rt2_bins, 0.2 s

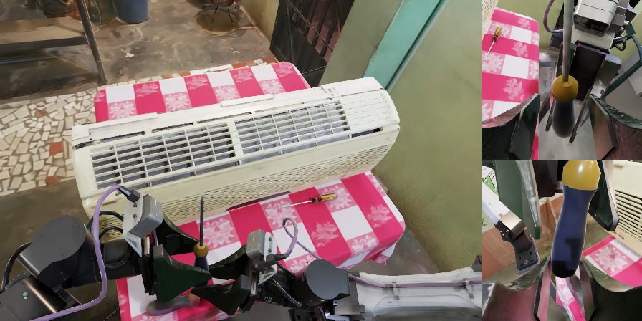R 101 -3 229, 37 92 9, 91 -34 -24, 32. L 123 -6 285, 0 -100 -4, -93 -1 36, 56. Camera -20 15 777, 54 -22 -81, -23 -97 11

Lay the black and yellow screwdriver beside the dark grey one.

0 128 128 128 129 129 128 255 128 128 128 128 128 128 89
